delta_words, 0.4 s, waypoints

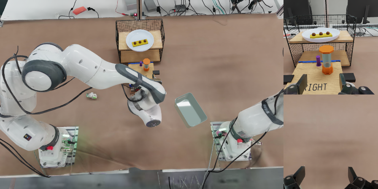R 529 648 783, 5 100 -4, 100 -4 8, 83. L 28 884 508, -7 36 93, 100 2 7, 61. Camera 1055, -1 91 40, 100 1 0

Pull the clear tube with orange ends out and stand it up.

L left 2 down 15 away 72 tipaway 21 tipleft 1 close 1
